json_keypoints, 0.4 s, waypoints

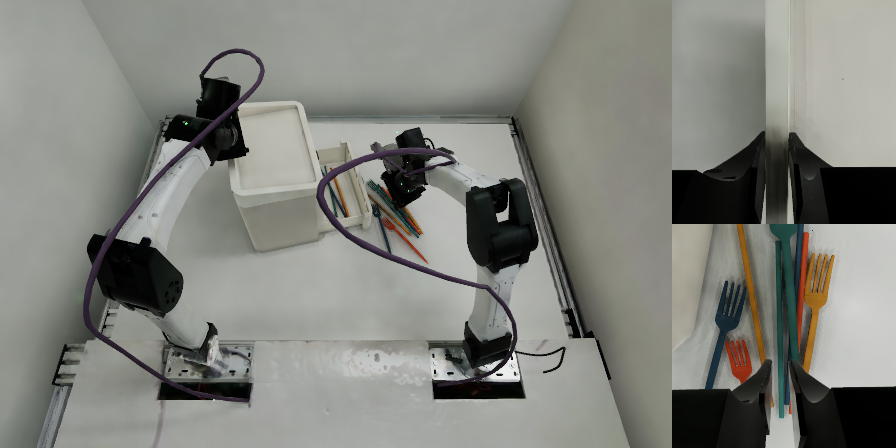R 408 -158 53, 32 23 -92, 57 -82 0, 11. L 415 254 262, 69 18 -70, 25 -97 0, 15. Camera -175 12 950, 50 0 -87, 1 -100 0
{"right": {"points": [369.7, -184.9, 163.4, 399.0, -144.9, 52.9, 416.9, -170.7, 52.8]}, "left": {"points": [332.0, 232.4, 346.3, 419.2, 237.3, 262.1, 410.2, 271.5, 262.2]}}

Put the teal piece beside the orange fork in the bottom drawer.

{"right": {"points": [370.6, -179.1, 152.5, 400.9, -138.6, 42.6, 418.5, -164.1, 42.4]}, "left": {"points": [335.2, 232.4, 342.3, 418.5, 244.5, 256.1, 413.4, 263.9, 256.2]}}
